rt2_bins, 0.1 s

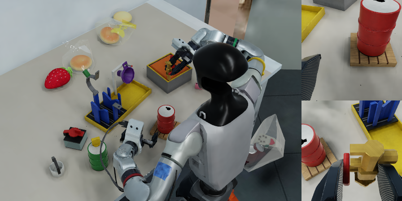R 306 -101 176, 13 84 -53, 99 -15 -1, 30. L 201 115 98, 37 -89 -26, -92 -39 4, 81. Camera -424 649 1089, 52 -47 -72, -67 -74 0

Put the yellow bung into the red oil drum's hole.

0 128 128 128 128 128 128 199 130 136 133 129 129 137 0
